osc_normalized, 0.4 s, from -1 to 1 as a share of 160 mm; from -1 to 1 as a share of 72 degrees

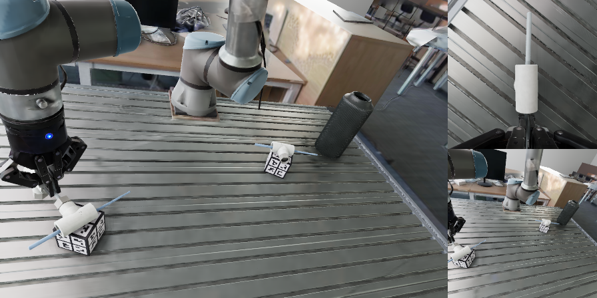R 414 -326 87, 0 0 -100, -60 80 0, 5. Camera 774 -192 519, -70 32 -64, 22 95 23

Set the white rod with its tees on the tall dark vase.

[0.043, 0.033, 0.000, 0.000, 0.000, 0.000, 0.99]
